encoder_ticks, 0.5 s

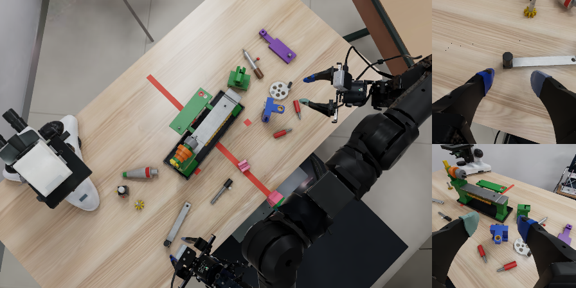R joints -11 88 -61 93 54 5 67, 213 -229 216, 76 61 -23, 62 -78 -2, 53. L joints 36 -25 -2 79 -33 4 -17, 156 304 50, 80 19 -57, 23 -97 -1, 50. Camera 67 239 1402, 17 -16 -97, -69 -72 0
1924,3045,1356,3104,2663,2101,2813,53,2455,1768,2029,2947,1673,2095,1854,50

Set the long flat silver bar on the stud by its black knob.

1924,3045,1356,3104,2663,2101,2813,54,2504,1585,1998,3118,1635,2080,2165,50
